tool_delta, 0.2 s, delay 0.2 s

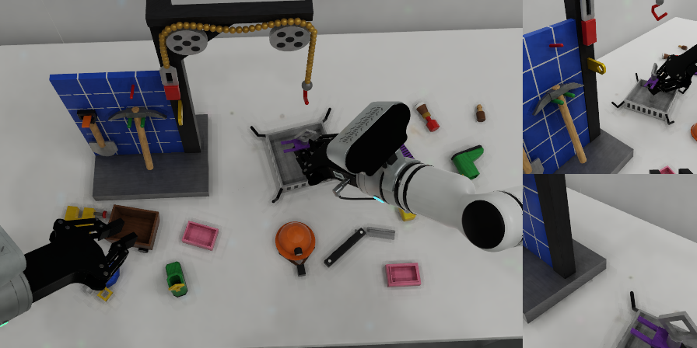R 62 753 363, -54 64 54, 71 0 70, 11. L -164 653 204, 58 59 56, 70 0 -72, 17. Camera 794, 0 92 40, 100 0 0

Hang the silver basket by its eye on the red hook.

R523489465501499501489 L500500500500500500499
